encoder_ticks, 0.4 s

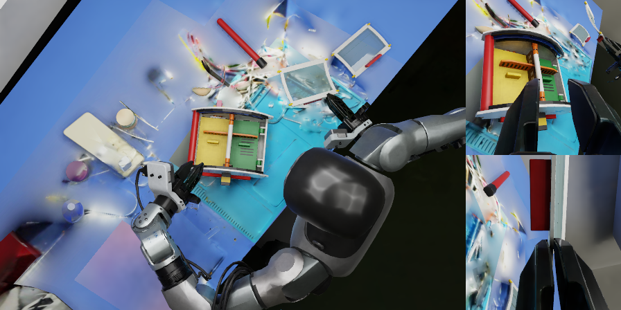R joints 41 -53 38 -44 -23 35 -68, 121 -245 127, 95 -31 -6, -5 -35 93, 3. L joints -67 67 -39 4 -74 53 -55, 284 63 190, 2 -91 -42, -83 -25 50, 22. Camera 130 154 1206, 10 -15 -98, -84 -55 0
2511,1442,2483,1553,1785,2445,1271,3,1287,2809,1606,2097,1203,2646,1425,22

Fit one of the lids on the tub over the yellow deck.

2460,1473,2488,1589,1759,2393,1229,0,1265,2821,1598,2140,1220,2655,1361,23
